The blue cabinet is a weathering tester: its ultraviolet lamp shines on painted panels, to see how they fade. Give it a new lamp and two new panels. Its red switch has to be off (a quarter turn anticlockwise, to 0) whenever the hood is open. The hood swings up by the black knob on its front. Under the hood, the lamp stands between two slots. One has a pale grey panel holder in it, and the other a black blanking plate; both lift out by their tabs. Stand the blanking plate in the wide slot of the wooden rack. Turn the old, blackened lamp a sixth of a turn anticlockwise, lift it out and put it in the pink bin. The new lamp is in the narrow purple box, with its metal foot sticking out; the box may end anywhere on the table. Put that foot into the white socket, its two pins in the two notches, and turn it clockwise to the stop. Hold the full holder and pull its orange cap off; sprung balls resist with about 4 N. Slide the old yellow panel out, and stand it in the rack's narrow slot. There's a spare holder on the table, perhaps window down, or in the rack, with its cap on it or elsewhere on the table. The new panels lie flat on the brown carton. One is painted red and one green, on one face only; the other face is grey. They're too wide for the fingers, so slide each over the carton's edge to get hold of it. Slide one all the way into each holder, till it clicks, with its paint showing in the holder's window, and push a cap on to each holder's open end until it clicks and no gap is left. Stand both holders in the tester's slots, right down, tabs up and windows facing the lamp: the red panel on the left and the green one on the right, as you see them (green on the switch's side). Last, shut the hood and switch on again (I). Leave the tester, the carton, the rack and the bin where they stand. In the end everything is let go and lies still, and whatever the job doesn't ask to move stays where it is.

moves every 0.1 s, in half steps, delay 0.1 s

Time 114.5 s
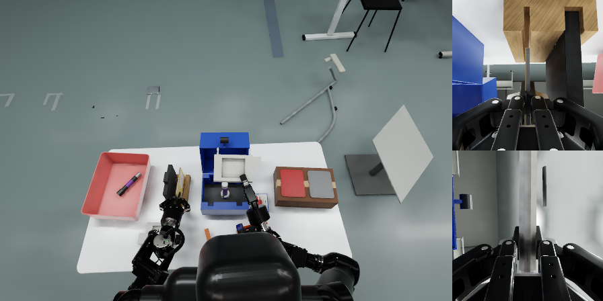C561 R511705337462457582497589545019e596732264 L449766344504542591400499504006e418737231

L500508500
L500510500
L500508498e511504493
L500508498e511504493
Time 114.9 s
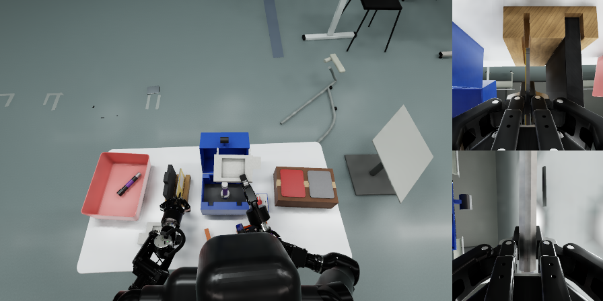C561 R511705337462457582497589546019e596732264 L449767344504542591400499504006e419738230

L498510498
L498508500
L498508500
L498510498
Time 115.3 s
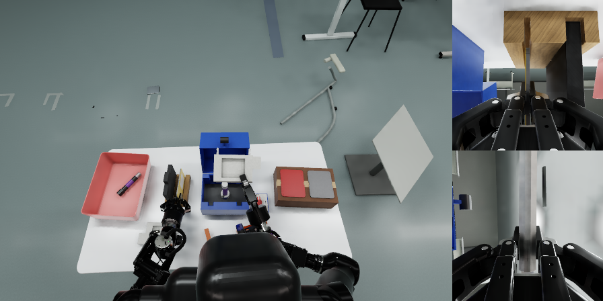C561 R511705337462457582497589546019e596732264 L449769344504542591400499504006e420738230

L500510498
L500510498
L500508498
L500506498
